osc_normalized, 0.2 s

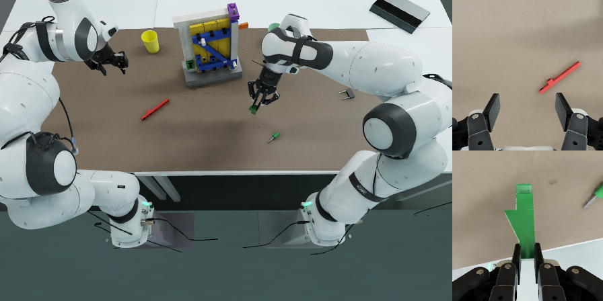R 354 -119 145, -40 32 -86, -51 -86 -8, 16. L 451 425 234, 11 1 -99, 8 -100 0, 69. Camera -226 3 1034, 40 0 -92, -1 -100 0

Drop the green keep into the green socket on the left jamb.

[0.054, 0.149, 0.033, 0.227, -0.013, 0.022, 1.00, 0.000, 0.000, 0.000, 0.000, 0.000, 0.000, -0.58]
